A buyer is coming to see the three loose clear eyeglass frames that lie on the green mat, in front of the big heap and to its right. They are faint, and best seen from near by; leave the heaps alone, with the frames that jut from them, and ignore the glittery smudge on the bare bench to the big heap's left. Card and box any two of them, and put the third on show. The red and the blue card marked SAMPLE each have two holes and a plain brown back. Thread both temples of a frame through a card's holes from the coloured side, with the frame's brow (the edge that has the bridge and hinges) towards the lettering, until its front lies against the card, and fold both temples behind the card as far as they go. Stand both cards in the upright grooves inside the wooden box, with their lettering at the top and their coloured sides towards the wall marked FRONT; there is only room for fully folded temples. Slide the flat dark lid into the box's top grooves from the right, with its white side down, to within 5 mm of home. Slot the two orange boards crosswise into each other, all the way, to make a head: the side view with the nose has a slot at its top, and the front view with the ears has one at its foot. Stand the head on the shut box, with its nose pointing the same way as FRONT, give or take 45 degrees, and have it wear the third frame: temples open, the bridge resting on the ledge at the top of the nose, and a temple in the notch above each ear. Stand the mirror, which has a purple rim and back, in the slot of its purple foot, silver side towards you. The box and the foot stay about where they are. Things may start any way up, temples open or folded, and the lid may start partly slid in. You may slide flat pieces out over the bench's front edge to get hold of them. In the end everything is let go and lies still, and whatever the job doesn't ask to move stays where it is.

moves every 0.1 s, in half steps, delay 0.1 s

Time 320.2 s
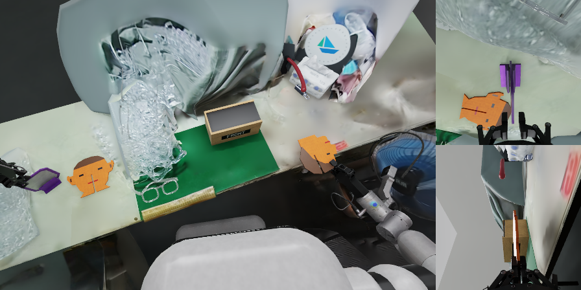C568 R596695313440500580500600500004e629631213 L350680295516598515431500573016e384588226

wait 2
L503500505502498500500e500500498
L511498520509498497500e499498496
L524496539517496493500e499496492
L532492552526492490500e498494486
L540486564532486489500e498492479
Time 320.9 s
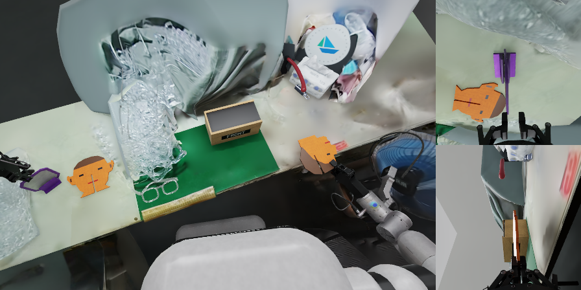C568 R596695313440500580500600500004e629631213 L354679303518594528428494570016e384587224

L544476573537482486500e498492475
L547468577540478483500e499492473
L545460579542470481500e499494471
L540456572541464477500e497496469
L534454563537460474500e497498469
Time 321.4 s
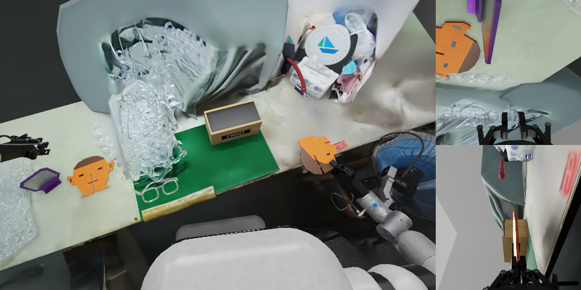C568 R596695313440500580500600500004e629632213 L365670323520574564412485545016e384585218

L524458551533456471500e497500469
L518466536528452470500e499500469
L511480520520448469500e499502469
L509492506514448468500e499504471
L510508490508450467500e499506473
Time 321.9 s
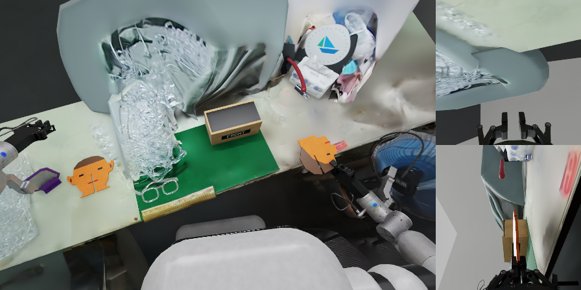C568 R596695313440500580500600500004e629632213 L367662332500554584400504497016e384585211

L514522476502454468500e498508475
L518532469495458469500e498510477
L522536465491464472500e499510482
L527538464490470476500e498508486
L528534466489478480500e500506488
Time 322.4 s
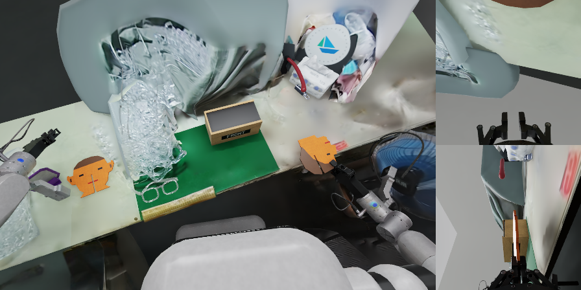C568 R596695313440500580500600500004e629632213 L370670324483560578413527460016e383587206

L525528472491484484500e499506492
L515516484495490491500e499504494
L509506495e500504498
L504502499
hold
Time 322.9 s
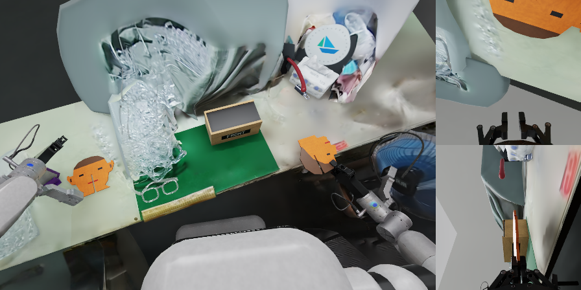C568 R596695313440500580500600500004e629632213 L373674320482564574418532452016e383588205

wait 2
L504500503501500496500e500504500
L508500510506494491500e498512500
L515498521511486482500e496524501
L522498526515478470500e494538501
L525498529517472462500e492548497
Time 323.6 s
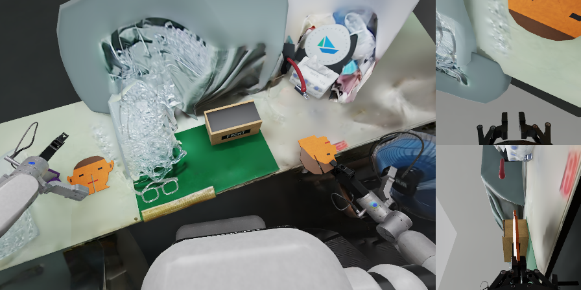C568 R596695313440500580500600500004e629632213 L375673324482561577428545447016e383593205

L523500528518466454500e493558495
L516504523519460447500e495566491
L508512514516452442500e500574486
L499516504515446436500e503576482
L497520493514444431500e510578475
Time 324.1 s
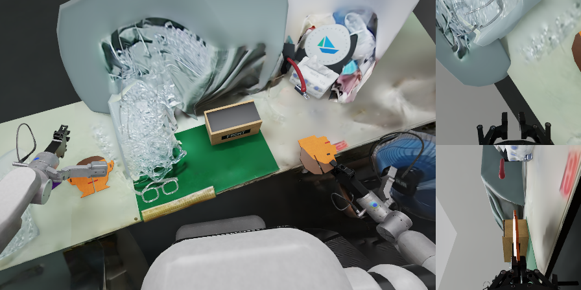C568 R596695313440500580500600500004e629632213 L378674329481558579482577439016e382608202

L489540470507440426500e516582466
L492554454501440425500e521580461
L497550447499442425500e525574460
L502550440497446426500e530568456
L509548435494450428500e534562455
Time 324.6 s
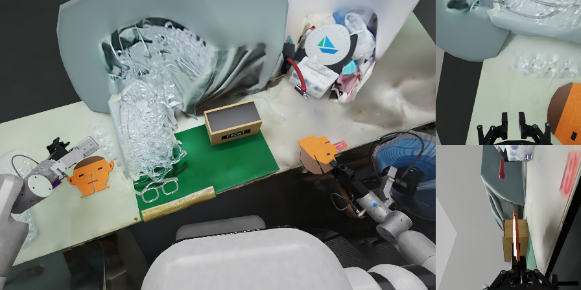C568 R596695313440500580500600500004e629632213 L378685317484570569563561452016e387626194

L516544434494454432500e536554456
L517536436495458436500e538546456
L518526442496464442500e536538458
L515518448496470451500e533530463
L511512457499476461500e528524468
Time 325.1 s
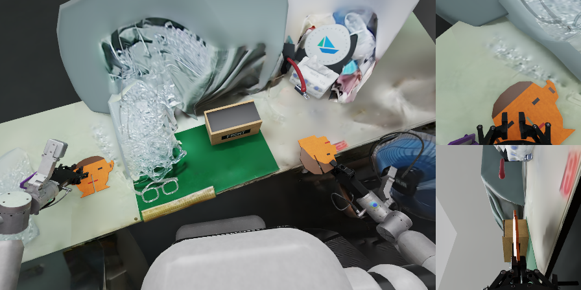C568 R596695313440500580500600500004e629632213 L384693303504577563597513479016e395637184

L508508467499482473500e523516476
L506504479499490484500e515510486
L503502492499496494500e505504495
hold
hold
